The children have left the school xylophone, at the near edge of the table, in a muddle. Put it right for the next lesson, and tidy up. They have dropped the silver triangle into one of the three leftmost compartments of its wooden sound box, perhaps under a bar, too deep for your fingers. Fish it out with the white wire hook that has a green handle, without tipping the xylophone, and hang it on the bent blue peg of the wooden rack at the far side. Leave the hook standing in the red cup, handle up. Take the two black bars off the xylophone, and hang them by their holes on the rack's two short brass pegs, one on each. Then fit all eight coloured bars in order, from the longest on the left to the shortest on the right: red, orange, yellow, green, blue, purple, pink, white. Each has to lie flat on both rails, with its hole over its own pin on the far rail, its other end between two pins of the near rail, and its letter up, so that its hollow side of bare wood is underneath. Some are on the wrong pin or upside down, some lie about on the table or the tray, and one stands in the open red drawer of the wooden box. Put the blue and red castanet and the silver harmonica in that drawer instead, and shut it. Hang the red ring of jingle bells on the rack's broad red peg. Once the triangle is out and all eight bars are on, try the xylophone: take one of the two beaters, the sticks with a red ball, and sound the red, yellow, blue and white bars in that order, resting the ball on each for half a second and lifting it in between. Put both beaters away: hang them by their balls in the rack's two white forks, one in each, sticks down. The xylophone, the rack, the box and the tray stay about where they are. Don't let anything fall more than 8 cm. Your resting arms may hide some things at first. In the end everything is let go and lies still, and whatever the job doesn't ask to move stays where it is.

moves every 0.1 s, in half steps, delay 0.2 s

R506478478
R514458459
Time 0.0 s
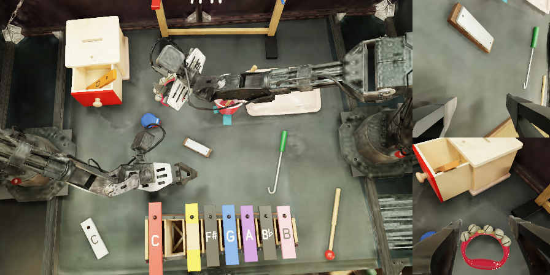C573 R465679348426551544544488589060 L484702286572566521432573500059

R521424430
R524400412
R528402410494504503500
R530410414492506501500
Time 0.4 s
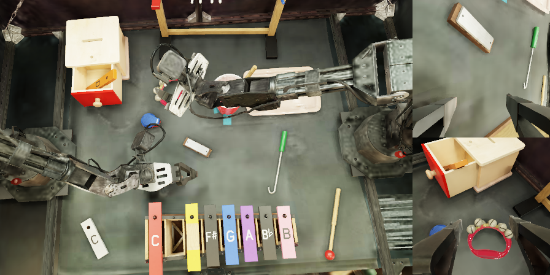C573 R468673341427552544544487589060 L484702286572566521432573500059

R527428430488508499500
R520434440488510501500
R515444445486512501500
R515448443484514499500
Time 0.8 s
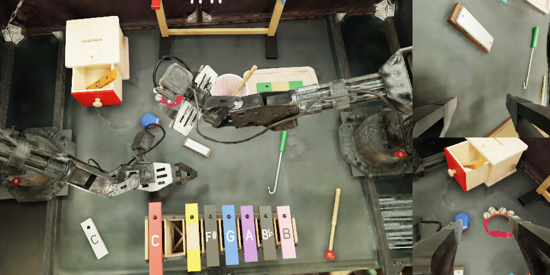C573 R473663326429556544546489588060 L484702286572566521432573500059

R516458439478516496500
R518464437474520494500
R518472437473522491500
R516478435471522489500
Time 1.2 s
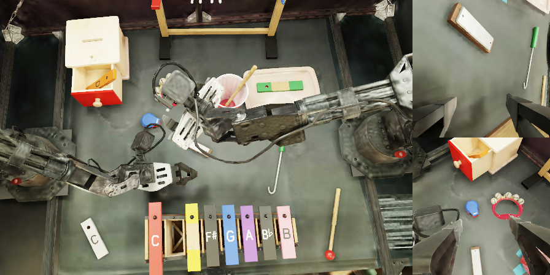C573 R477658316437564544554496584060 L484702286572566521432573500059

R516490435469522487500
R516490435469524487500
R516492433469524487500
R516490433469524489500
